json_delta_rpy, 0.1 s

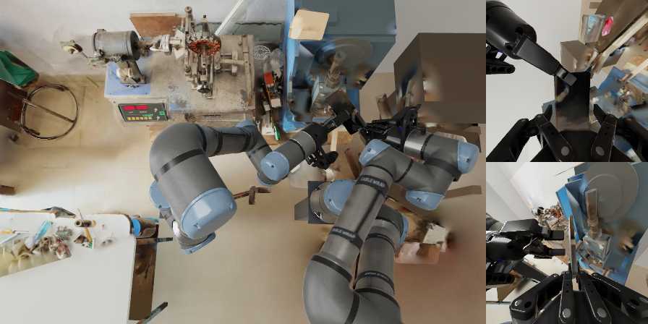R 220 -318 461, 45 66 -60, 64 -71 -29, 10. L 254 -269 473, 64 -71 -30, -2 37 -93, 87. Camera -113 -9 1434, 21 5 -98, 4 -100 -4

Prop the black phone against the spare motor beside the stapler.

{"right": {"grip": 0.00}, "left": {"position": {"x": -1.1, "y": 1.1, "z": 0.7}, "grip": 1.00}}
